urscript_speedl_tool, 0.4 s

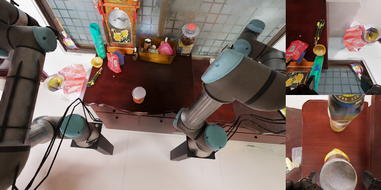R 553 782 624, 0 100 1, -100 0 7, 87. L -447 530 588, 4 87 48, -100 0 8, 87. Camera 957, 2 89 46, 100 -2 0

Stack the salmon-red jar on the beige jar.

speedl(in_tool([0.000, 0.001, -0.008, 0.00, 0.00, 0.00]), a=5) # right
rq_move(0) # right
speedl(in_tool([0.000, 0.000, 0.000, 0.00, 0.00, 0.00]), a=5) # left
rq_move(0) # left
